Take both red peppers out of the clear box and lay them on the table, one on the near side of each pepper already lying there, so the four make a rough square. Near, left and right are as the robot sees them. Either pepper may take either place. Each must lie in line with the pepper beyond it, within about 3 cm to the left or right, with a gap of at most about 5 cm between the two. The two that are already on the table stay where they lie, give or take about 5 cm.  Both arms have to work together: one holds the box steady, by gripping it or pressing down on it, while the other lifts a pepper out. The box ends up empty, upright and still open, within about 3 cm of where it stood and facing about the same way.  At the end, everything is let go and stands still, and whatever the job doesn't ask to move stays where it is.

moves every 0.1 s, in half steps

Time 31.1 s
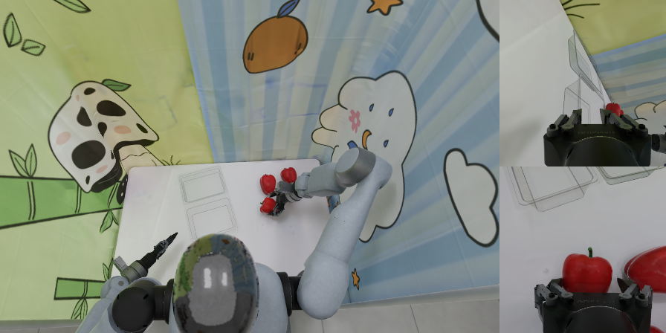C561 R524816367456590505510500599088e582665337 L423797328555535576540409513031e376717196

R511434498
R512404493
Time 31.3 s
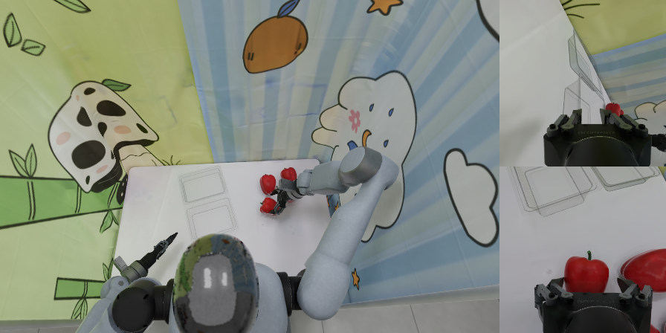C561 R525809367456590505510500599088e584659333 L423797328555535576540409513031e376717196

R512394482
R493408448
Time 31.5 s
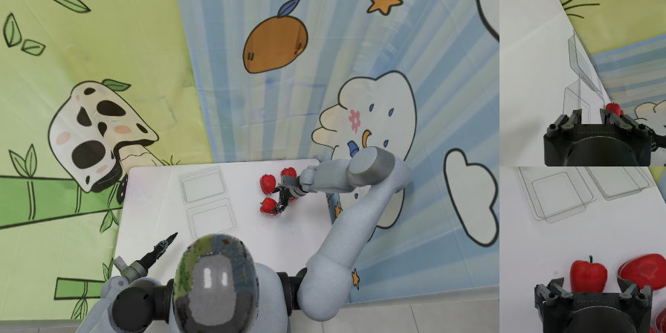C561 R525798365456590506511499599088e586651328 L423797328555535576540409513031e376717196

R476426420
R472456422
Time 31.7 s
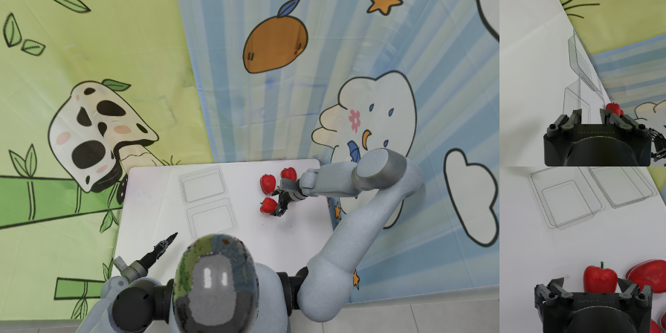C561 R523792358456590505511499599088e587645323 L423797328555535576540409513031e376717196

R479476451
R491490470
